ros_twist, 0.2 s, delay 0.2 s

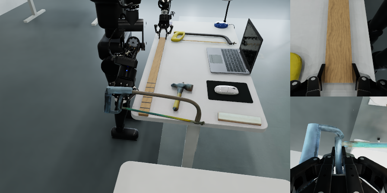R 183 -612 92, -12 -71 -69, 98 1 -18, 14. L 259 236 16, 1 -61 -79, -100 -2 1, 46. Camera 434 -1277 703, -16 76 -63, 98 19 -2

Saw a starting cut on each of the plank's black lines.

right_twist: {linear: {x: 0.000, y: 0.000, z: 0.000}, angular: {x: 0.00, y: 0.00, z: 0.00}}
right_gripper: {position: 0.000}
left_twist: {linear: {x: 0.001, y: 0.001, z: 0.002}, angular: {x: 0.00, y: 0.03, z: 0.00}}
left_gripper: {position: 0.000}
